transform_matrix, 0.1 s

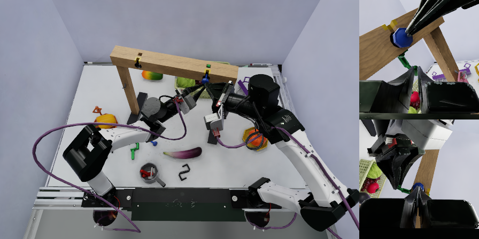R 272 -76 399, 47 84 -25, 7 25 97, 0. L 325 -73 340, 38 -83 41, -65 -56 -52, 9. Camera -172 21 944, 51 -1 -86, 0 -100 1
right matrix: -0.879 0.067 0.473 0.272 0.473 0.253 0.844 -0.076 -0.063 0.965 -0.254 0.399; gripper: 0.000
left matrix: -0.657 -0.648 0.385 0.325 0.066 -0.558 -0.827 -0.073 0.751 -0.518 0.409 0.340; gripper: 0.009

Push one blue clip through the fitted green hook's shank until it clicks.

right matrix: -0.838 0.061 0.542 0.297 0.537 0.259 0.803 -0.085 -0.092 0.964 -0.250 0.401
left matrix: -0.657 -0.649 0.385 0.325 0.065 -0.557 -0.828 -0.073 0.751 -0.518 0.408 0.340; gripper: 0.000
